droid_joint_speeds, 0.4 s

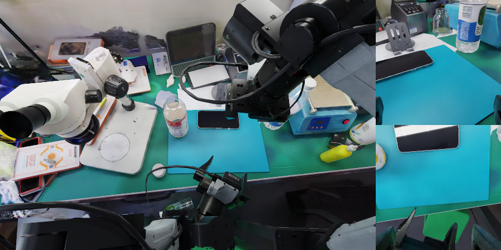R joints 39 106 114 -92 1 42, 274 -87 232, 10 5 -99, -4 -100 -5, 67. L joints -84 116 37 61 -56 -15, 184 -72 81, 89 -43 -17, -44 -90 -1, 98. Camera 78 31 596, 42 2 -91, 4 -100 -1

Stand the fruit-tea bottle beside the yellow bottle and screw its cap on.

[0.30, 0.21, 0.11, 0.04, 0.00, -0.41, 0.30, 0.00, -0.01, 0.00, 0.00, 0.01, 0.01, 0.00]
